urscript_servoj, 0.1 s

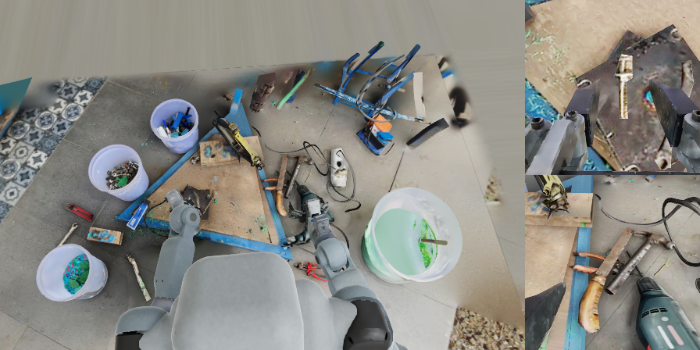R joints -91 67 22 116 21 -27 8, 418 -202 193, 81 14 -58, 16 -99 -1, 101. L joints 64 -78 -19 -91 -54 40 -53, 483 276 84, 47 24 -85, 45 -89 0, 40. Camera 25 -37 1443, 37 -2 -93, -9 -100 -2
servoj([-1.5914, 1.1670, 0.3757, 2.0201, 0.3594, -0.4641, 0.1409]) # right
rq_move(0) # right
servoj([1.1119, -1.3553, -0.3330, -1.5960, -0.9463, 0.6917, -0.9305]) # left
rq_move(154) # left

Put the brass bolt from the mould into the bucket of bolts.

servoj([1.0756, -1.3247, -0.2753, -1.4995, -0.9790, 0.5998, -0.9087]) # left
